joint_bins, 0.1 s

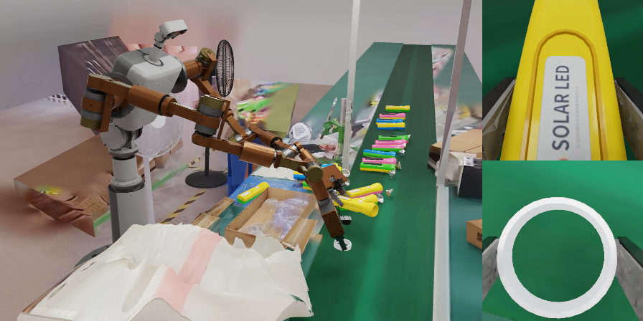R joints 17 67 -6 -29 95 49 6, 809 -287 86, 40 11 -91, 31 -95 2, 52. L joints 5 100 -59 -42 1 39 -32, 775 0 98, 74 -38 -55, -44 -90 2, 43. Camera 966 -1681 861, -32 88 -34, 94 34 0

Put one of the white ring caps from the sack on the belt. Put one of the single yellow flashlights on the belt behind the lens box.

122 131 131 134 128 121 126 121 124 131 129 146 124 116 131 86
